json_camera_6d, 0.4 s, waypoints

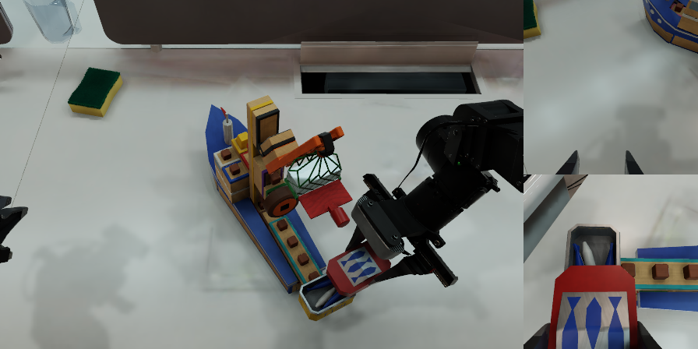R 140 117 649, -61 66 44, -47 -74 47, 53. L -321 43 618, 39 -17 91, 86 42 -29, 28. Camera 719, 0 -57 -82
{"right": {"position": [0.140, 0.117, 0.649], "rotation": [-0.638, -0.078, -0.766, -0.475, -0.743, 0.471], "gripper": 0.053}, "left": {"position": [-0.321, 0.043, 0.618], "rotation": [0.332, -0.890, -0.312, 0.859, 0.422, -0.289], "gripper": 0.028}}

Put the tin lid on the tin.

{"right": {"position": [0.137, 0.119, 0.643], "rotation": [-0.623, -0.123, -0.772, -0.464, -0.737, 0.492], "gripper": 0.013}, "left": {"position": [-0.321, 0.043, 0.618], "rotation": [0.333, -0.889, -0.313, 0.860, 0.423, -0.287], "gripper": 0.028}}
